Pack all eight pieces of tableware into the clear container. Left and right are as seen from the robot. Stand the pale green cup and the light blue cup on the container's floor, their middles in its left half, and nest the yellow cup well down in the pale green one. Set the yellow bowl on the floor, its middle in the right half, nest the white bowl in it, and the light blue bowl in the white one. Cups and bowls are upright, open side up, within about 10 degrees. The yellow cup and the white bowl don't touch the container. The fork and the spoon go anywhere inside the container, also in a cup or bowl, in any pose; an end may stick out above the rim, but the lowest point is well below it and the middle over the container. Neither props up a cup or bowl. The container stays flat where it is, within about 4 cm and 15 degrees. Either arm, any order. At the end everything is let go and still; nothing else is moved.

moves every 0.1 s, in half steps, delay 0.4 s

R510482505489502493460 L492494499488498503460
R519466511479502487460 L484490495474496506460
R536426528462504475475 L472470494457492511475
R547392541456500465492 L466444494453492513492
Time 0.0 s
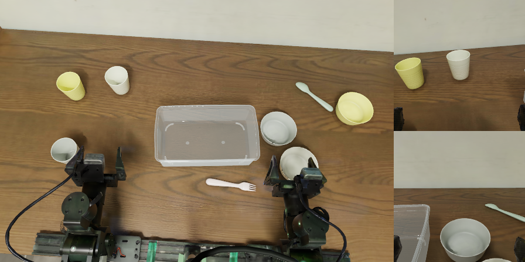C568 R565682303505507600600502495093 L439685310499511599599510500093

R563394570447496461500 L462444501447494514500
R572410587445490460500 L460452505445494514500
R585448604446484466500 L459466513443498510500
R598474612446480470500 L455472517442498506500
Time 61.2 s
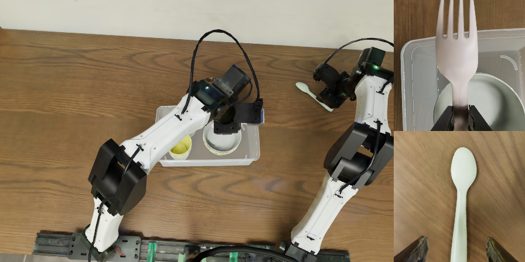C568 R610713368487592536567481572048 L532693332542590515498517402013

R501528518500502500500 L492532507497500480490
R500552526 L488560497493502480490
R498570530 L481586493487502489490
R498564524 L485584487488502495490
R499548518 L491572487488502499490
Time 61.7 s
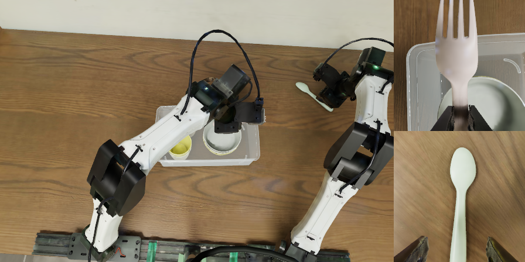C568 R610713369487592537567481572048 L533692333546587517498520402013

R501526514 L493556488490502501490
R503512514 L493550492492502503490
R505506510 L489548493490500503490
R505506508 L489546493490500505490
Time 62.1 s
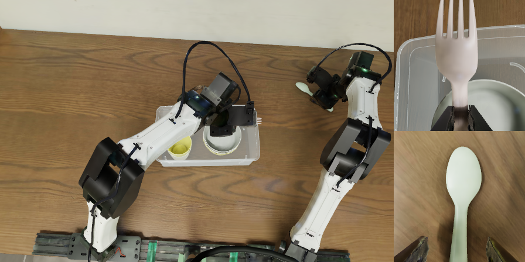C568 R609724372486593535566482573048 L532700334553583517500520402013

R504506506 L489544493490500505490
R504506506 L489544493490500505490
R504506504 L489542493490500505516
R504506504 L489542493490500505516
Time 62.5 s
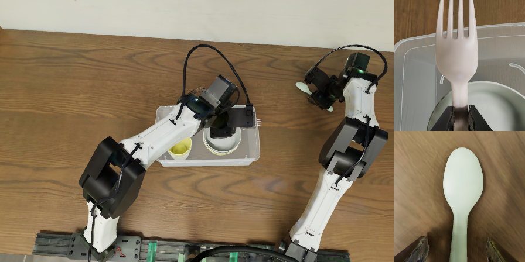C568 R609726373486592536567482572048 L532702333554583516499520402013

R502506502498504498460 L503508508498500498512
R500506500498502498460 L520474525507500491500
R504458500504502498474 L520448523507500491500
R506412498508500495487 L517428517508500493500
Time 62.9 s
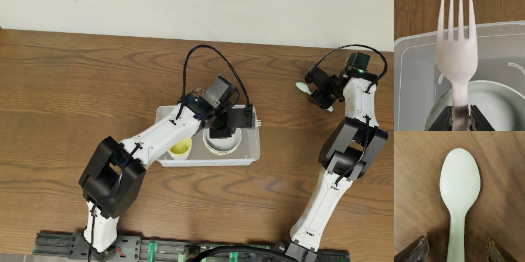C568 R609726374487592537567481572048 L532702333554583516499519402022

R497368484508502495487 L500392504
R492326474512502493487 L490360497504496496500
R465310464511508491490 L441366488502476494540
R437318454507512489490 L394386479500458494540
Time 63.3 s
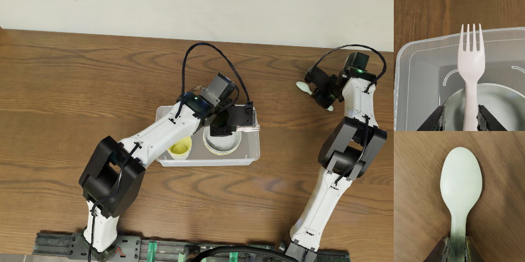C568 R609727374488593535568482571014 L533699335555582517500520402028

R401360437497516492490 L345442462490440499521
R385402424488520495490 L323498456482428503500
R384418416486524495490 L319522458480422501500
R388414411487528493490 L325514468486420497500
